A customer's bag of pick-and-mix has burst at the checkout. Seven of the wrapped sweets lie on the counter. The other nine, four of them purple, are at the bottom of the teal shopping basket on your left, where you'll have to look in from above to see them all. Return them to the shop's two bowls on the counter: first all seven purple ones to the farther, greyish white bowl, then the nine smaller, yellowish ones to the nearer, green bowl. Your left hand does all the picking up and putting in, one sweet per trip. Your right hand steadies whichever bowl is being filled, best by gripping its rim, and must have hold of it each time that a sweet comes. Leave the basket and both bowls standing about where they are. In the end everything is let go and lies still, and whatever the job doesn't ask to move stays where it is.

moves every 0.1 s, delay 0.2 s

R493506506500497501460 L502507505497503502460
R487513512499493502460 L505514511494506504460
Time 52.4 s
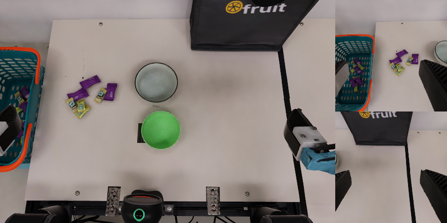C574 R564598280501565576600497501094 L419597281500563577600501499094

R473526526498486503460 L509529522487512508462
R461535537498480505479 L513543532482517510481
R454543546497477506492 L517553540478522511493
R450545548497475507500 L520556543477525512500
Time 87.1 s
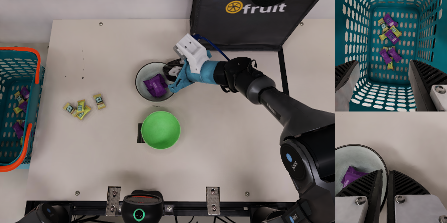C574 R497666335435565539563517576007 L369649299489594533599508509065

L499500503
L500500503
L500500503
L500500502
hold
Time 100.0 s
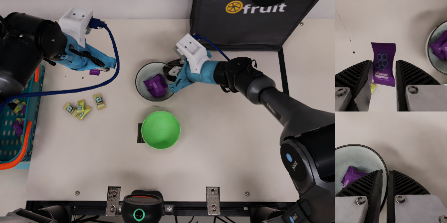C574 R497666335435565539563517576007 L454644325510595528597497475029

L571533496503523500490
L548543496502521503490
L530550497502519505490
L512544498501514505490
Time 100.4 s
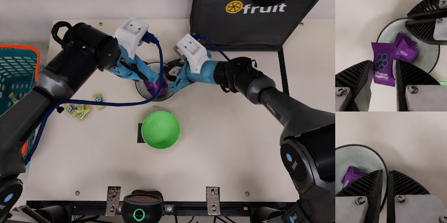C574 R497666335435565539563517576007 L480650323518595527587498450029

L503536500501510505490
L500522502501505503490
L500512503501502501490
L500507504
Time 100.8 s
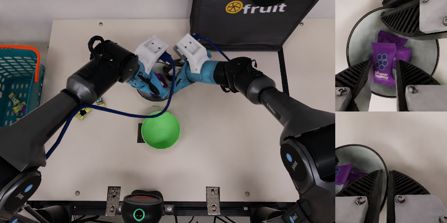C574 R497666335435565539563517576007 L484662321517596524578501437029

L500506504
L499506503
L499506503
L499506503
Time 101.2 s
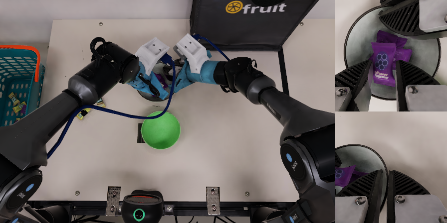C574 R497666335435565539563517576007 L485663321517596524577502437029

L499505502
L499503501
hold
hold
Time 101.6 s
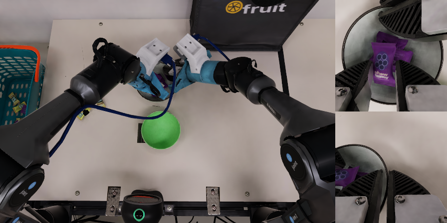C574 R497666335435565539563517576007 L485665321517595524577502436029

hold
L499500500500500500514
L499500500500500500509
L500499500500500500507
L499499500
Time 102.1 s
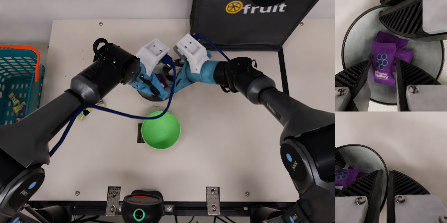C574 R497666335435565539563517576007 L485665321517595524577502436034

hold
hold
L500487501501501498500
L501475501503502495500
L489459500503500493500
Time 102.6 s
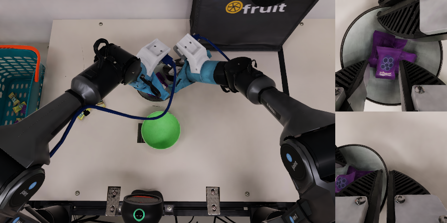C574 R497666335435565539563517576007 L485665321517595524577502436038

L478447498503496491500
L454454495500490492500
L435467494497486494500
L422483492494483496500
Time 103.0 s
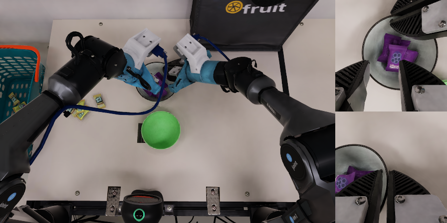C574 R497666335435565539563517576007 L480653323523593529578500437038

L418492492492482498500
L418497491492481498500
L418499492493481499500
L419501492494481499500
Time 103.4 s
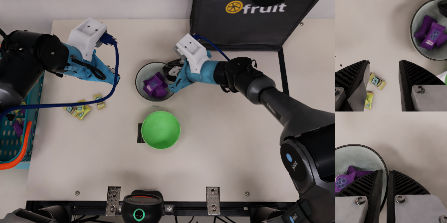C574 R497666335435565539563517576007 L453647322520594529589495455038

L419502493494481499500
L419503493494480499500
L420504494494480499500
L421510495494480498500
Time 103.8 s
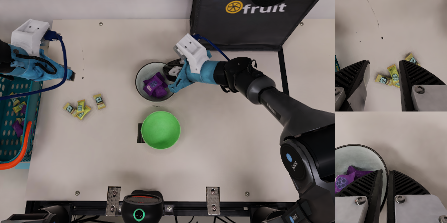C574 R497666335435565539563517576007 L423648320513596526597493478038

L421516497493480498500
L426529497492480499500
L431540497491480499500
L443555497490481500500
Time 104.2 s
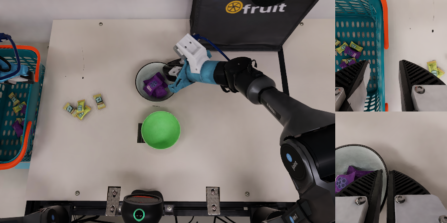C574 R497666335435565539563517576007 L395653318507597522600492503038

L450565499491481501500
L462571501492482502500
L470573502492483502500
L479564502494486503500
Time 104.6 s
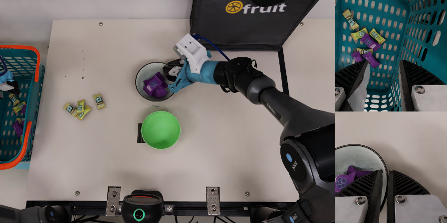C574 R497666335435565539563517576007 L376672316504599510597494525038

L484556502495488503500
L489539503497491503500
L491527504498493502500
L494513505500495501500
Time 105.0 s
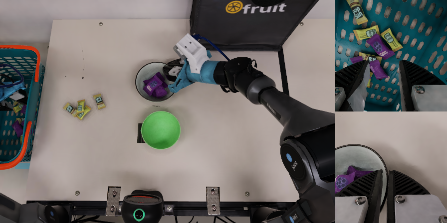C574 R497666335435565539563517576007 L370695314501600500592499539038

L496503506501497501500
L497499506
L498498506
L498498505
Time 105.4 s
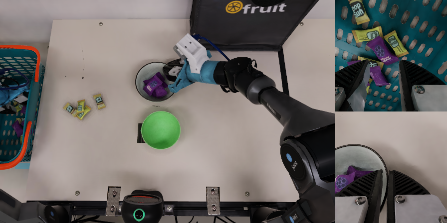C574 R497666335435565539563517576007 L369700314500600498591500542038

L499499504
L499499503
L499500502
hold
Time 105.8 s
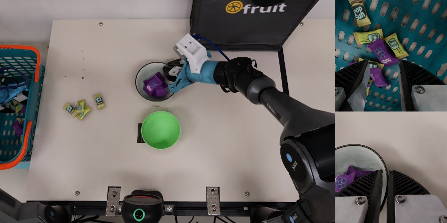C574 R497666335435565539563517576007 L368700315500600499590501543038

hold
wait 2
L498504500502487500500
L495509499503474500500
L493518498504462501500
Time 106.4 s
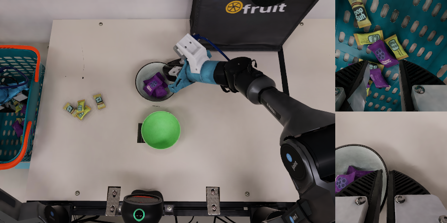C574 R497666335435565539563517576007 L368700315500600500589501545038

L493526495505454500500
L495531495505465500500
L497531496505477501500
L499526497503490501500
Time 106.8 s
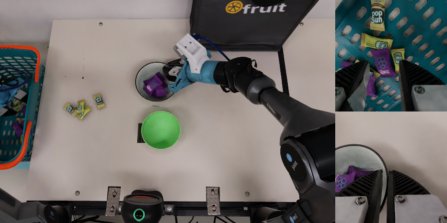C574 R497666335435565539563517576007 L365705316496600505565499576038

L500520498502496501500
L502512498
L503510496
L504510493
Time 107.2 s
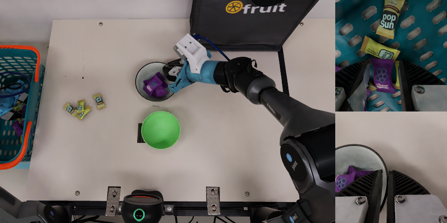C574 R497666335435565539563517576007 L364711317493599509554496584038

L505510492497500498500
L505510492497500498500
L505509493
L505509493
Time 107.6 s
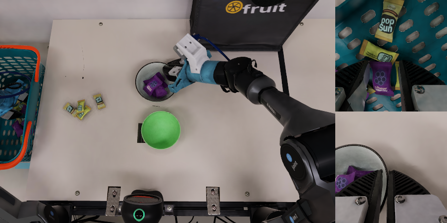C574 R497666335435565539563517576007 L363711317493599510553496584038

L505509492
L505509492497500498495
L504509491497500498495
L504509491497500498500
L505509491497500498500
L506509491497500498500
L506509491497500498500
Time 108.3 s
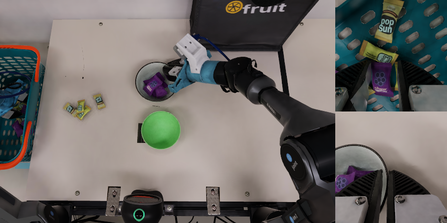C574 R497666335435565539563517576007 L363711317492599510553495584033

L505508491497500498500
L505508491497500498500
L505508491497500498500
L505508491497501498500
L503508491497501498500
L501508491497501499500
L501508491497500498500
L501508491497500498500
L502508491497500498500
L503507492497501498500
L504507492497501498500
L504507493497501499500
L504506493497501499500
